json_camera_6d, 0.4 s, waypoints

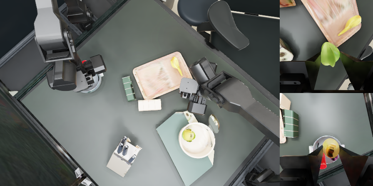R -207 -45 671, 0 38 93, -93 35 -14, 34. L 217 -25 718, -3 -12 99, 20 -97 -11, 46. Camera 756, -1 -18 -98
{"right": {"position": [-0.207, -0.045, 0.671], "rotation": [0.377, 0.857, -0.352, -0.926, 0.349, -0.143], "gripper": 0.034}, "left": {"position": [0.217, -0.025, 0.718], "rotation": [-0.979, -0.199, -0.050, 0.203, -0.973, -0.111], "gripper": 0.046}}

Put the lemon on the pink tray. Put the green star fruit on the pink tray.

{"right": {"position": [-0.207, -0.046, 0.663], "rotation": [0.378, 0.857, -0.351, -0.926, 0.350, -0.142], "gripper": 0.029}, "left": {"position": [0.217, -0.026, 0.714], "rotation": [-0.978, -0.201, -0.051, 0.206, -0.972, -0.113], "gripper": 0.042}}
